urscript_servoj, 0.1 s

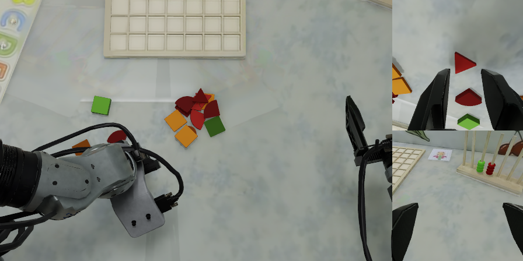R joints 5 -16 -24 -34 17 34 30, 275 -232 110, 93 19 -32, 20 -98 -1, 82. L joints -102 57 -126 -41 7 33 -42, 184 104 20, 9 -3 -100, -44 90 -6, 30. Camera 151 5 686, 13 1 -99, 3 -100 0
servoj([0.0910, -0.2829, -0.4220, -0.5850, 0.3015, 0.5927, 0.5192]) # right
rq_move(0) # right
servoj([-1.7852, 1.0008, -2.1952, -0.7172, 0.1189, 0.5797, -0.7322]) # left
rq_move(161) # left

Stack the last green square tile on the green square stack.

servoj([-1.8393, 0.9626, -2.1077, -0.7143, 0.0326, 0.5701, -0.8015]) # left
rq_move(162) # left
